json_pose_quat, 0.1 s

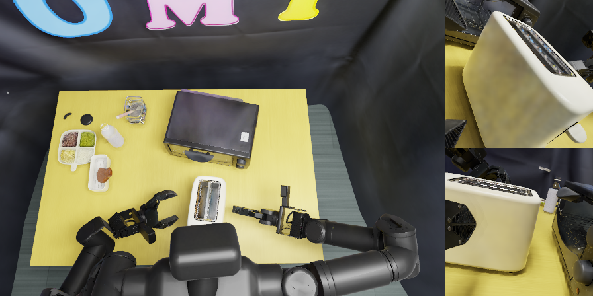R 241 -102 121, 26 89 -37, 14 -42 -90, 0. L 266 117 97, 36 -83 -42, -72 4 -70, 108. Camera 74 -44 1365, 32 0 -95, -1 -100 0
{"right": {"position": [0.241, -0.102, 0.121], "rotation": [0.540, -0.829, 0.014, -0.147], "gripper": 0.000}, "left": {"position": [0.266, 0.117, 0.097], "rotation": [0.077, 0.443, -0.716, 0.534], "gripper": 0.108}}

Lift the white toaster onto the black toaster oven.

{"right": {"position": [0.238, -0.101, 0.114], "rotation": [0.552, -0.821, 0.012, -0.145]}, "left": {"position": [0.267, 0.113, 0.093], "rotation": [0.079, 0.433, -0.724, 0.531]}}
